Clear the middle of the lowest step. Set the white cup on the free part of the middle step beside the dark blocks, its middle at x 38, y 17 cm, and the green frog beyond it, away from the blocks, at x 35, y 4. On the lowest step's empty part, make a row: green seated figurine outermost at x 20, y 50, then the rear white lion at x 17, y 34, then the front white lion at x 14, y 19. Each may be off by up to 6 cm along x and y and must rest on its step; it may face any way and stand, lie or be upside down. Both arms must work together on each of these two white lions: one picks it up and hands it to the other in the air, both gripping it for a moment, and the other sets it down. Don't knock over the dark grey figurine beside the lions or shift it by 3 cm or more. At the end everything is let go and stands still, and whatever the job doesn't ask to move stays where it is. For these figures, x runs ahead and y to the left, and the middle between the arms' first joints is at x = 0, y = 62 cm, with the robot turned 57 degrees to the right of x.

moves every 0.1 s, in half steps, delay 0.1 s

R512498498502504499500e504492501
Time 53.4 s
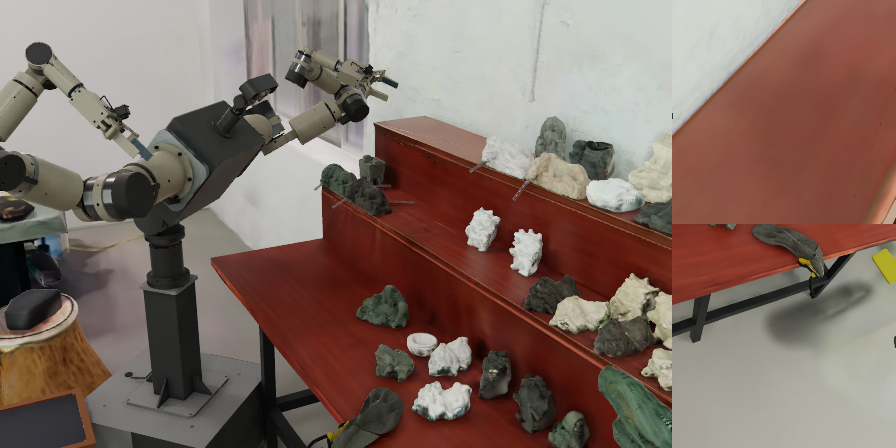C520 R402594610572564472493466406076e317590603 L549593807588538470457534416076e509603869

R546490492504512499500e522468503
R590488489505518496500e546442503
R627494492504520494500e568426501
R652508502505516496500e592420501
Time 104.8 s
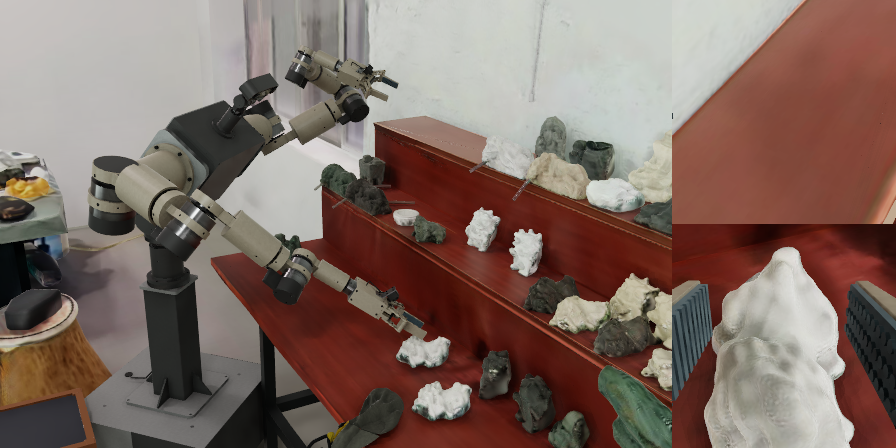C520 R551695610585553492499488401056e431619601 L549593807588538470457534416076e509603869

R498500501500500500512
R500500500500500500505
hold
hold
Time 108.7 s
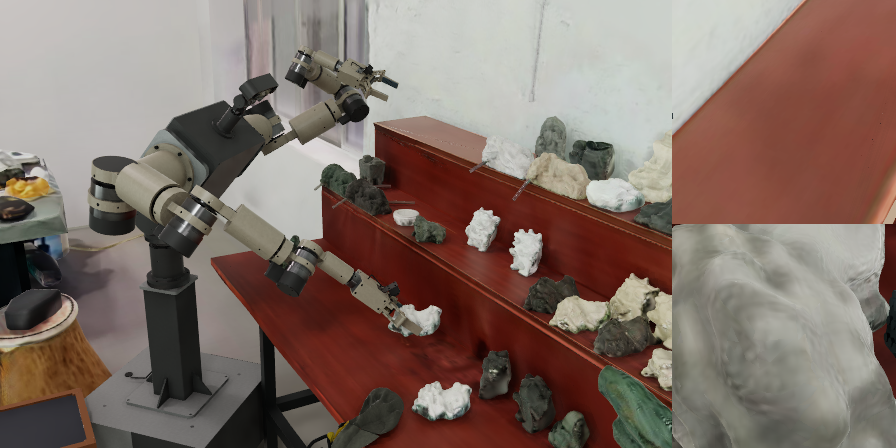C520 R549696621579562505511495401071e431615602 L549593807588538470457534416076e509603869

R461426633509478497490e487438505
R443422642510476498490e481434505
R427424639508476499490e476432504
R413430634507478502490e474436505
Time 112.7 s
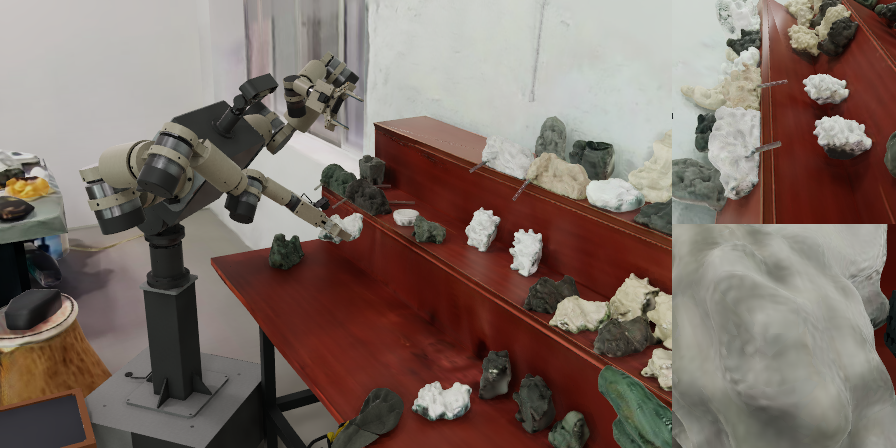C520 R507664685568560542547509412071e418584606 L514596714556520419454588490076e494574838

L469656462552524498500e470482453
L468654471549526499500e467484450
L469644479545528501500e464486449
L475626484539528501500e464488447
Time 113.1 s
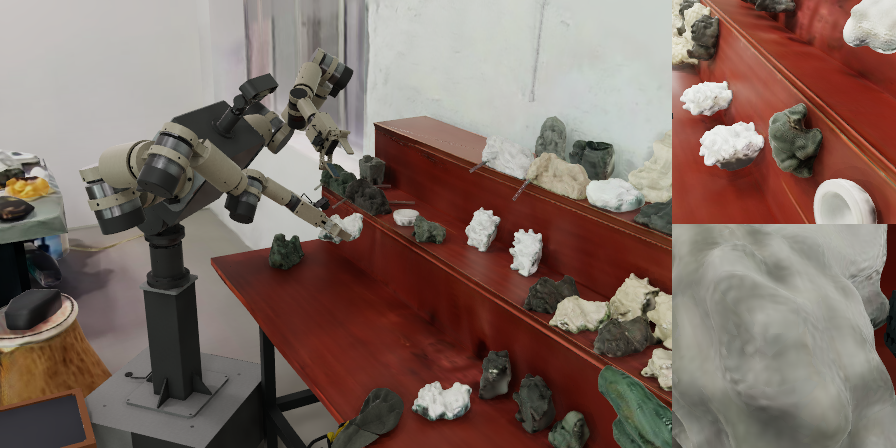C520 R507664685568560542547509412071e418584606 L507630707540551424457584533076e487571828

L480604486529526502500e463492450
L489582487520524501500e461494452
L498560484512522498500e461496452
L506540481507520495500e465498455
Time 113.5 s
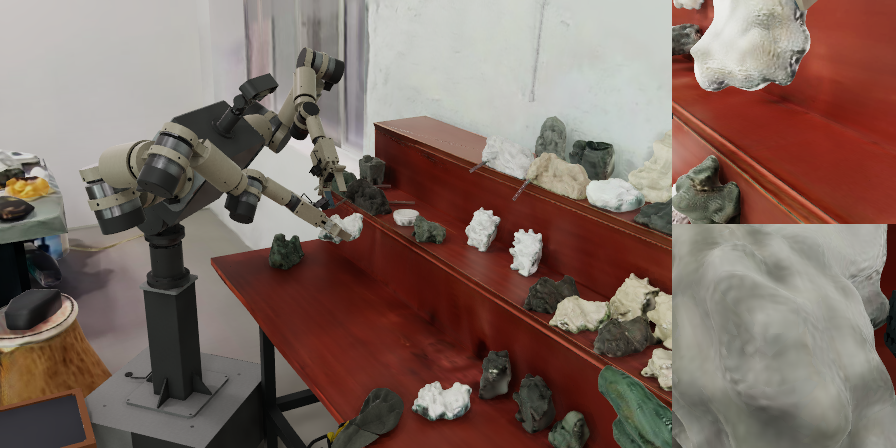C520 R507664685568560542547509412071e418584606 L503651703524566429465575557076e479569817

L513522478502518493500e469502460
L520504478497514491500e476504468
L522496479493512492500e477504472
L521490482492510490500e481504477
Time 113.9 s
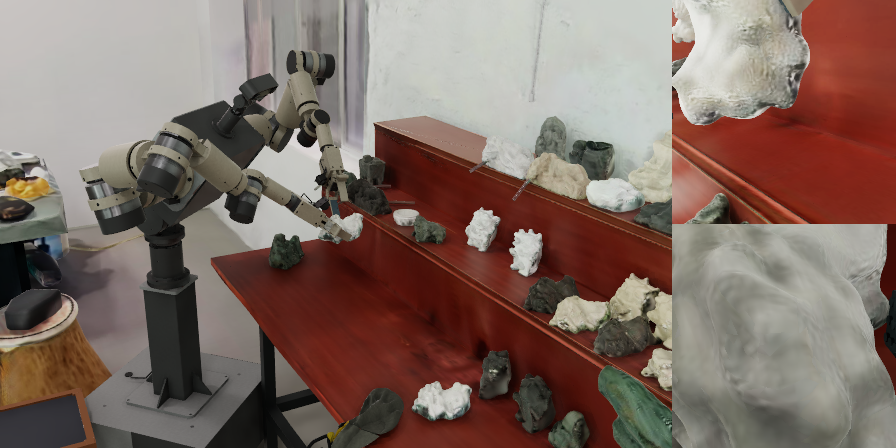C520 R507664685568560542547509412071e418584606 L505655698518564426477576560076e473569809

L517490488495506491500e491504486
L510492492496502495500e493502492
L503496497e497500497
L500500500
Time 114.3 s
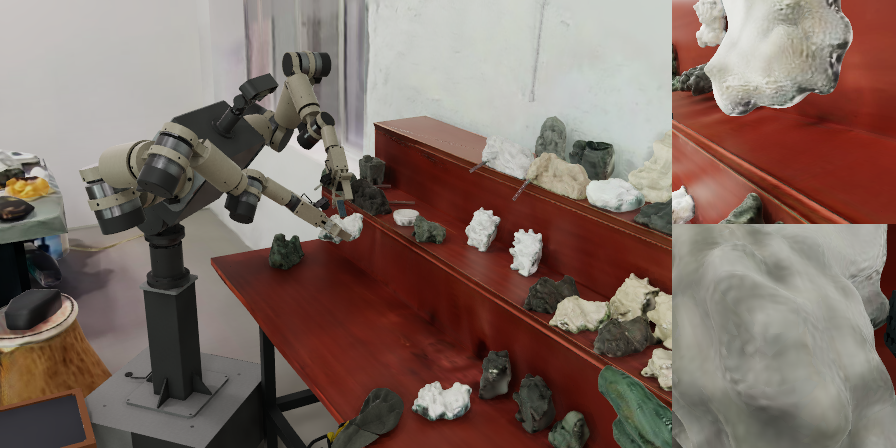C520 R507664685568560542547509412071e418584606 L508653696519560422483580558076e470570806

hold
hold
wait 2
L501498497e510502505
L502492493498502501500e512504504
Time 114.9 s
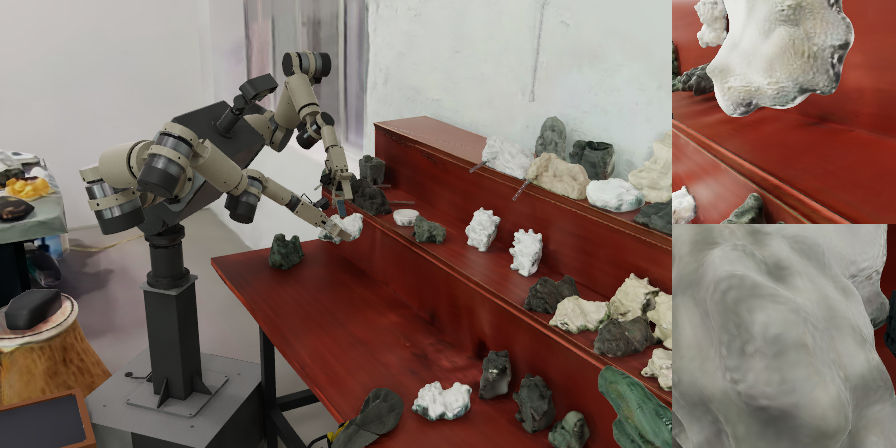C520 R507664685568560542547509412071e418584606 L508653696519560422483580558076e470570806

L504486488497504503500e509504501
L506488487498504505500e510506498
L505494492499504504500e510506498
L506500498502504506500e510506498
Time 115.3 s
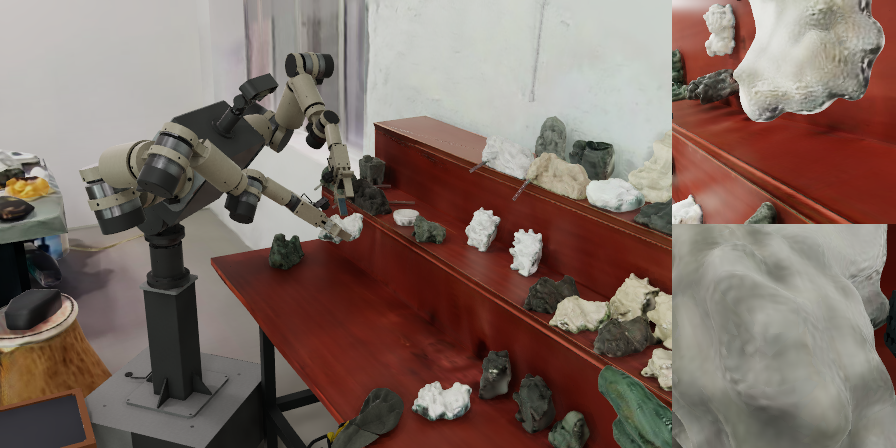C520 R507664685568560542547509412071e418584606 L509650694515560421483580557076e473571806

L506506504504504505500e510506498
L505510507506502504500e508504499
L502508506e504502501
L503504503e502502499
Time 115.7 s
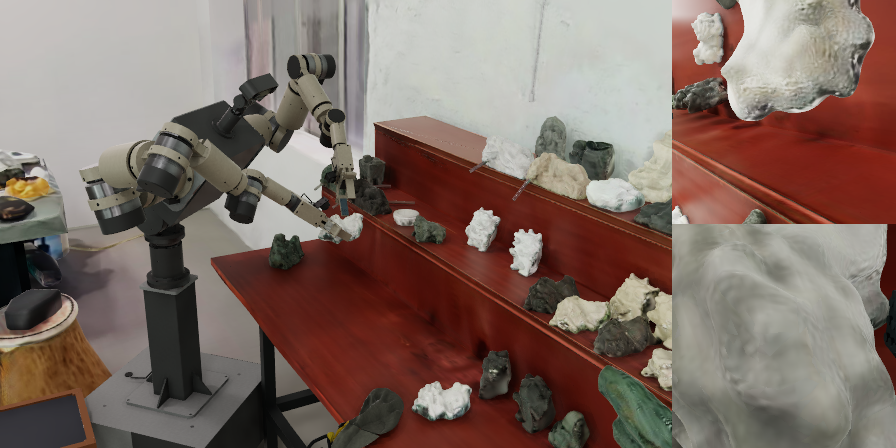C520 R507664685568560542547509412071e418584606 L510652694511562423481578560076e474572806

hold
hold
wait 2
L506516481e500516477
L509546443e504552441
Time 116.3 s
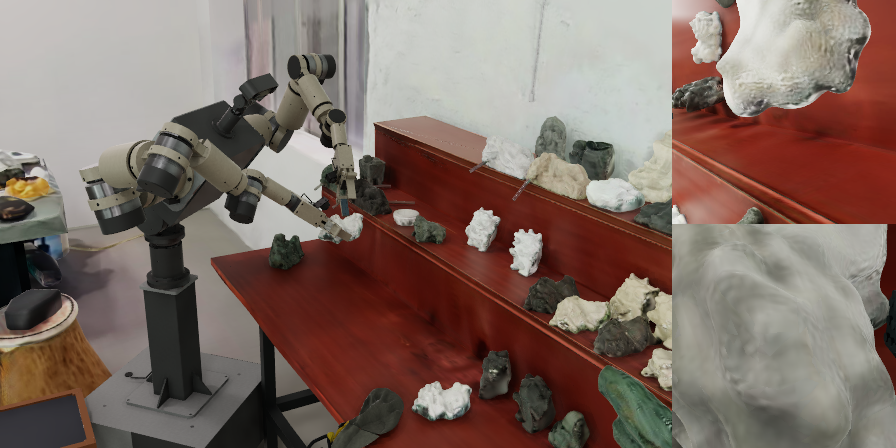C520 R507664685568560542547509412071e418584606 L510653694511562423481578560076e475573805

L505554437e505560438
L499530468e504532471
L498508494
hold
